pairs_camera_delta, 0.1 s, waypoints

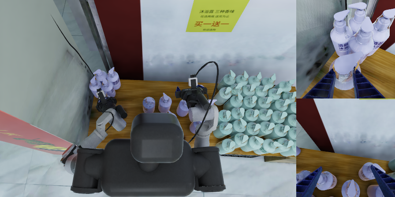R 219 -70 1218, -13 -54 83, 99 -14 6, 103. L -278 0 1360, -38 -43 82, 88 -45 18, 33. Camera 1474, 0 -34 -94

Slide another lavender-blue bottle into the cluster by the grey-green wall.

L: position x=-11 y=-12 z=+2 rotation rx=+1.1 ry=-1.2 rz=-3.2 grip=-33
